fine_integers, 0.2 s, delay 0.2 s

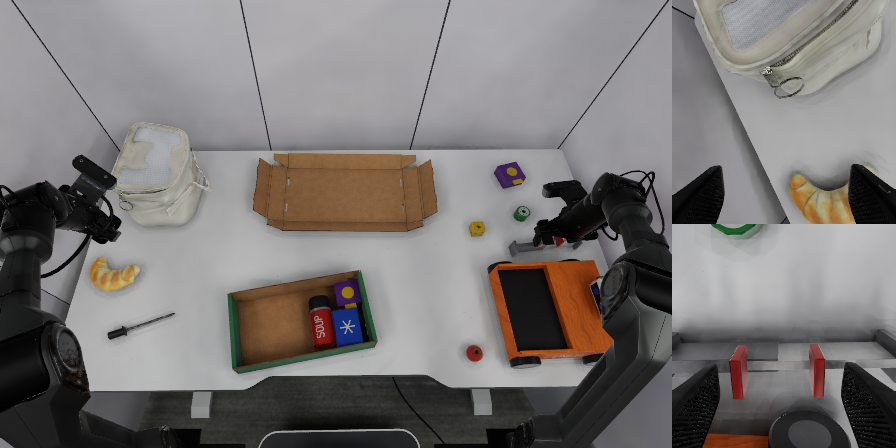R 415 -470 53, 10 0 -100, 11 -99 1, 68. L 407 471 180, 45 16 -88, -44 -81 -38, 70. Camera 10 19 856, 49 -1 -87, -1 -100 0
41526,-47023,5258,31331,1667,1537,6752,40681,47115,18027,-26818,7739,-5779,6965

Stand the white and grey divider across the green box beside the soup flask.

41541,-46874,4942,31296,1746,1656,6800,38146,47927,13347,-24608,14239,-888,7043
